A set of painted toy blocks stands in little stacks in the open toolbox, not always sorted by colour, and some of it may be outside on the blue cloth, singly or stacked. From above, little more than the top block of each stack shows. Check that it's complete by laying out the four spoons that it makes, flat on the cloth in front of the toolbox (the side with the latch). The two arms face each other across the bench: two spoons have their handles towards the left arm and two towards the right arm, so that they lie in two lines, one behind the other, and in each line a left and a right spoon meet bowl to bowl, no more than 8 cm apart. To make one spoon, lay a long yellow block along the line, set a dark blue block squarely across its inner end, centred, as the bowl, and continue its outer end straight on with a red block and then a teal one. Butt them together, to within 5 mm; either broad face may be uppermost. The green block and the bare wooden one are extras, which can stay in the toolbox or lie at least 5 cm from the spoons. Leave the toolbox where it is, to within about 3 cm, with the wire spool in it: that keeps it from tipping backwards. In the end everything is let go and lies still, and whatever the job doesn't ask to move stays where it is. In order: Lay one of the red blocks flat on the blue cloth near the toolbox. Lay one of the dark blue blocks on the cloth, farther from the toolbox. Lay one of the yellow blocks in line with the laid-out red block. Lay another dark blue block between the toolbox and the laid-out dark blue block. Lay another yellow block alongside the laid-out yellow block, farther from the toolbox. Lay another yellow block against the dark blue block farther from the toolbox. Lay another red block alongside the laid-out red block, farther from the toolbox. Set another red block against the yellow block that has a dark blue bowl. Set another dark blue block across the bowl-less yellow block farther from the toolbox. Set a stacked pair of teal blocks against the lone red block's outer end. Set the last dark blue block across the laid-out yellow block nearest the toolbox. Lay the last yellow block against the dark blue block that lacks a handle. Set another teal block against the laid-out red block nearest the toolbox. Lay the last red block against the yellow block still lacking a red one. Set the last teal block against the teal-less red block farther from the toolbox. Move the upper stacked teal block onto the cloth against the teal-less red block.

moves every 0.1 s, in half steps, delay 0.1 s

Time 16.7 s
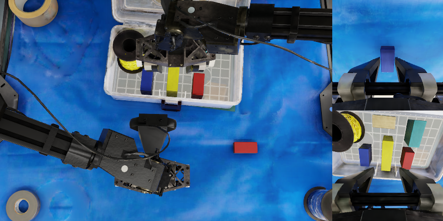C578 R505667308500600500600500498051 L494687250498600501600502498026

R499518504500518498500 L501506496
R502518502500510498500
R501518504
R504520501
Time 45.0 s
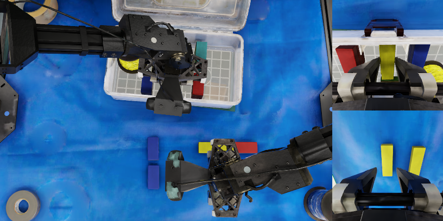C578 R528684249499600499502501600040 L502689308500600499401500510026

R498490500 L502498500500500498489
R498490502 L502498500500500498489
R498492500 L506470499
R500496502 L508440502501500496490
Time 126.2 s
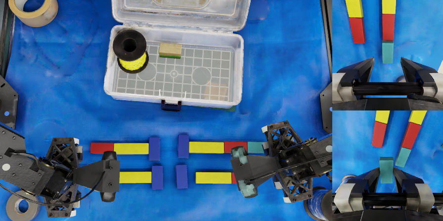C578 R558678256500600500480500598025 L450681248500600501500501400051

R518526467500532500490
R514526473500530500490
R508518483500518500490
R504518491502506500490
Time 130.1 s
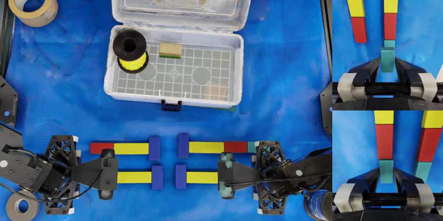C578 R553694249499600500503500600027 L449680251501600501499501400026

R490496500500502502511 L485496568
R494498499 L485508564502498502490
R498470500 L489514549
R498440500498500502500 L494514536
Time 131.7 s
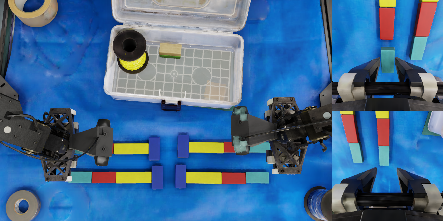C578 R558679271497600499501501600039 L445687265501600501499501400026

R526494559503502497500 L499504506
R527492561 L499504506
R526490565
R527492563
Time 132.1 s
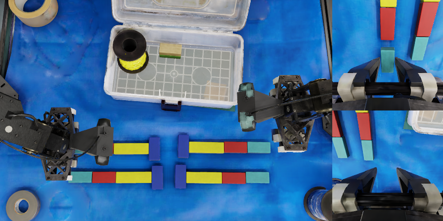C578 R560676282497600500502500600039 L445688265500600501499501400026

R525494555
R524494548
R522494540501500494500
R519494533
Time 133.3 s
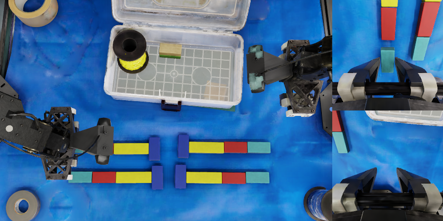C578 R565674298498600501502499600039 L445688266500600501499501400026

R512522509
R511518505
R510514500
R511510498
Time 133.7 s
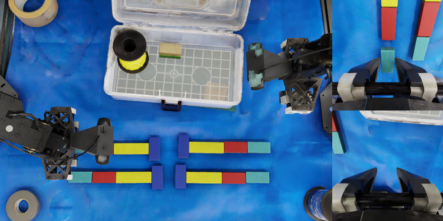C578 R565675300498600501502499600039 L445688266500600501499501400026

R511510498
R511510498
R509510498
R507506497
R504504499
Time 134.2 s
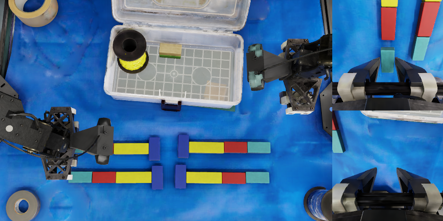C578 R566676299499600501502499600039 L445688266500600501499501400026

hold
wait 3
L500510502
L499520504
L513522499
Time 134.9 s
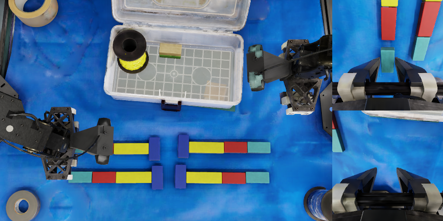C578 R566677299500600501502499600039 L445689266500600501499501400026

L522518495498500498490
L524510493
L528502492
L526498492
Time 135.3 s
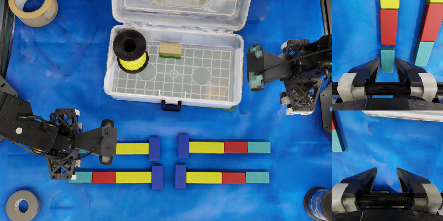C578 R566677299500600501502499600039 L446692266499600501499501400026

L524496493
L520494494
L515494495
L515496495499500496515
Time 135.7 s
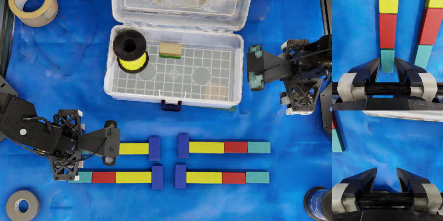C578 R566677299500600501502499600039 L447693265499600501499501400026

L515496495499500496515
L515496497499500496511
L511496496
L509460498
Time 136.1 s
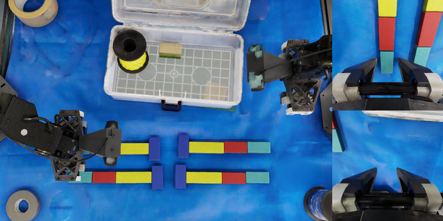C578 R566677299500600501502499600039 L448693265501600501499501400039

L504424499498500498500
L492428517
L482452533500500500500
L475472556
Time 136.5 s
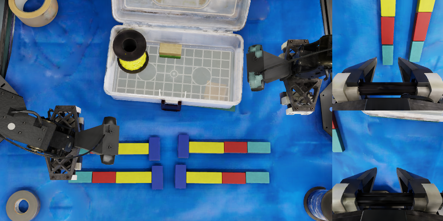C578 R566677299500600501502499600039 L449683266501600501499501400039

L466478570
L474484553
L472486551
L469486557
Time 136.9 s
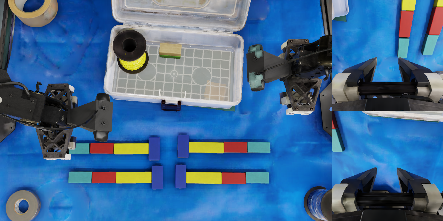C578 R566677299500600501502499600039 L446679276501600501499501400039

L467484562
L468486558
L472486549
L474486543
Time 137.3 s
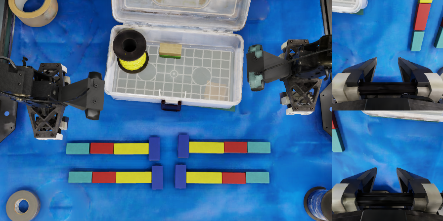C578 R566677299500600501502499600039 L442676286502600501499501400039

L475486537
L478488532
L481494518
L484504515
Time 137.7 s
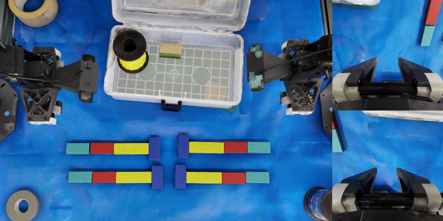C578 R566677299500600501502499600039 L440673293501600501499501400039

L486510515
L487512511
L488514509
L488514509
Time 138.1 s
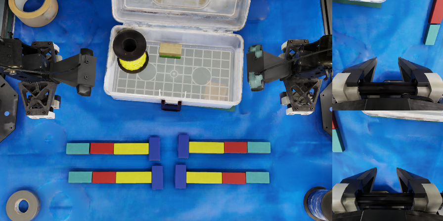C578 R566677299500600501502499600039 L439673296502600501499501400039

L488516509
L486518507
L486520507
L487518503
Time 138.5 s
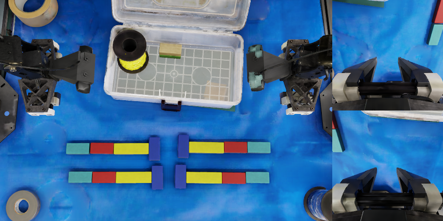C578 R566677299500600501502499600039 L438674297502600501499501400039

L489514502
L490510498
L490510498
L490510498
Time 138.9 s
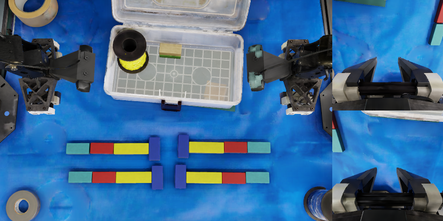C578 R566677299500600501502499600039 L438675298502600501499501400039

L488510497
L492506498
L496502499
hold
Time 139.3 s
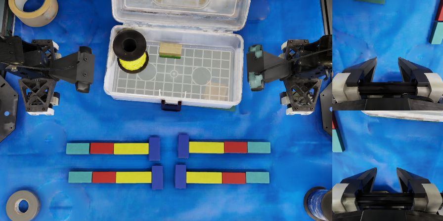C578 R566677299500600501502499600039 L437676298501600501499501400039

hold
hold
hold
hold
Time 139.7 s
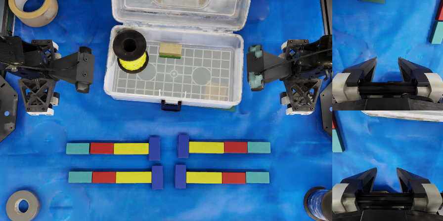C578 R566677299500600501502499600039 L437676298501600501499501400039

hold
hold
hold
hold
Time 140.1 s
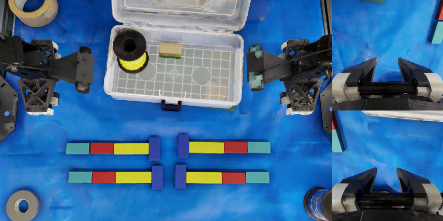C578 R566677299500600501502499600039 L437676298501600501499501400039

hold
hold
hold
hold
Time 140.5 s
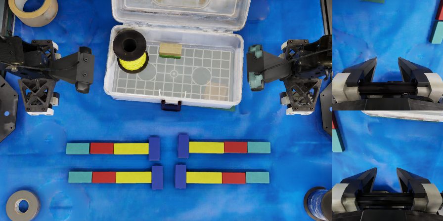C578 R566677299500600501502499600039 L437676298500600501499501400039

done
